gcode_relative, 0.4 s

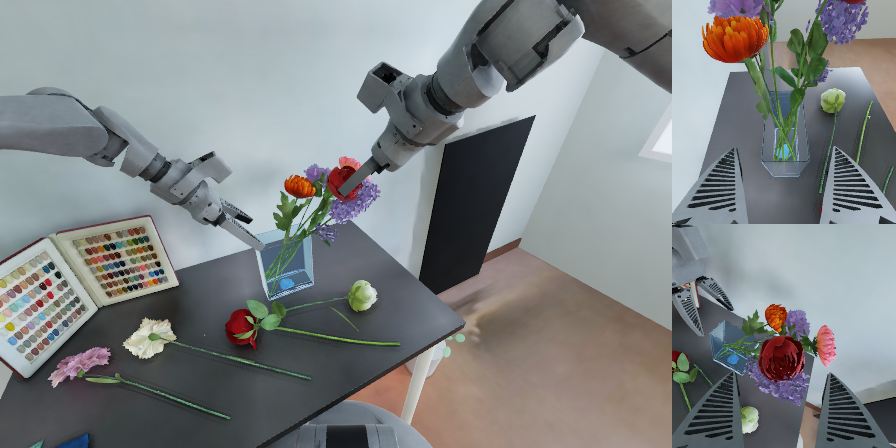R 412 -31 391, 65 34 -68, 70 -63 35, 114. L 448 232 216, 28 -54 -79, -89 -45 -1, 118. Base. Camera -117 23 602, 84 0 -54, 0 -100 0

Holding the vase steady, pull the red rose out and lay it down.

T1 G91 G1 X-2.6 Y6.5 Z1.5 A-1.5 B1.7 C0.5 S113.7
T2 G91 G1 X0.3 Y-0.1 Z0.1 A0.0 B0.0 C0.0 S119.3
